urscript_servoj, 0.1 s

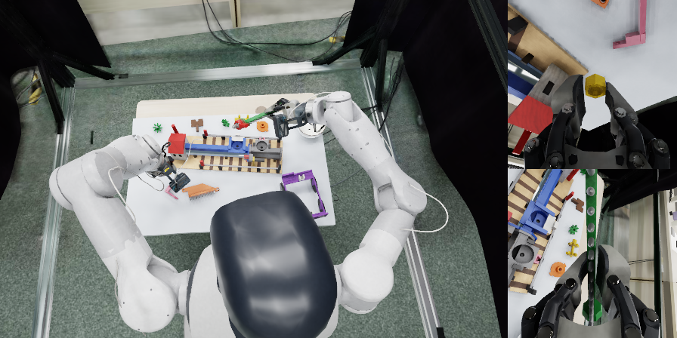R joints 158 48 -155 -77 -86 -52 -18, 555 -62 258, 26 86 -45, 72 14 68, 9. L joints -31 -66 83 -94 75 -15 19, 429 314 79, 10 -8 -99, -63 77 -12, 23. Camera 9 16 1235, 33 -2 -94, -5 -100 0
servoj([2.7584, 0.8388, -2.7055, -1.3431, -1.5060, -0.9073, -0.3143]) # right
rq_move(238) # right
servoj([-0.5324, -1.1513, 1.4530, -1.6450, 1.3142, -0.2614, 0.3294]) # left
rq_move(208) # left

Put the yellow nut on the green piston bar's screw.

rq_move(255) # right
servoj([-0.6787, -1.0759, 1.4331, -1.7813, 1.3583, -0.2032, 0.3041]) # left
rq_move(255) # left
